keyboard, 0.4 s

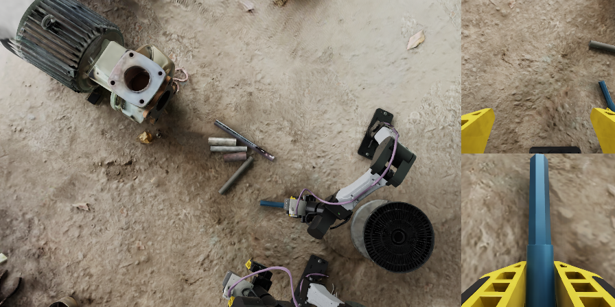R 231 1391 -78, -63 77 7, 11 -1 99, 24. L 32 1093 -282, -43 88 20, 45 1 89, 94. Camera 1404, 0 100 9, 100 0 0

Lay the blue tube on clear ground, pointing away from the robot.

R> r1 w1 z15
